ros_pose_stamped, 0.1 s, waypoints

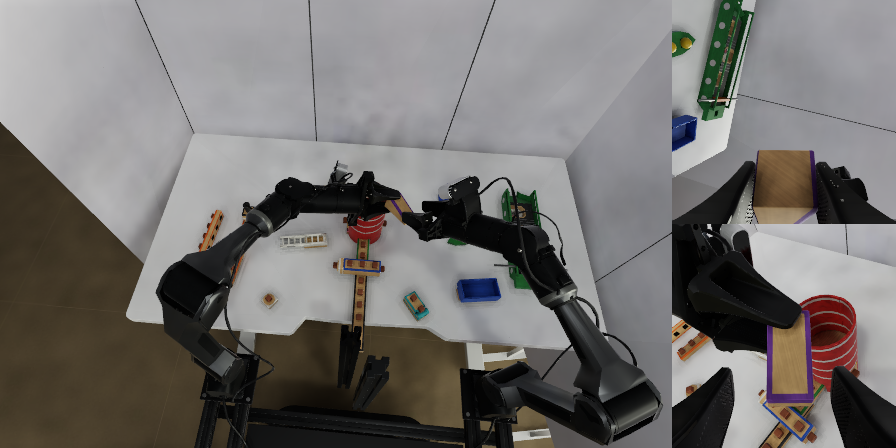R 277 -87 310, 53 68 -51, 64 -71 -29, 54. L 319 -38 281, 20 -95 -23, 21 -19 96, 31. Camera -149 49 993, 49 3 -87, 7 -100 1
right_pose: {position: {x: 0.2774, y: -0.0871, z: 0.3096}, orientation: {x: -0.835, y: -0.244, z: -0.400, w: 0.289}}
right_gripper: {position: 0.0542}
left_pose: {position: {x: 0.3194, y: -0.0376, z: 0.2812}, orientation: {x: 0.771, y: 0.145, z: 0.011, w: 0.620}}
left_gripper: {position: 0.0312}

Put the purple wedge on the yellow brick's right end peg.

right_pose: {position: {x: 0.3050, y: -0.0595, z: 0.2904}, orientation: {x: -0.834, y: -0.240, z: -0.402, w: 0.291}}
right_gripper: {position: 0.0557}
left_pose: {position: {x: 0.3188, y: -0.0378, z: 0.2815}, orientation: {x: 0.771, y: 0.145, z: 0.009, w: 0.620}}
left_gripper: {position: 0.0000}
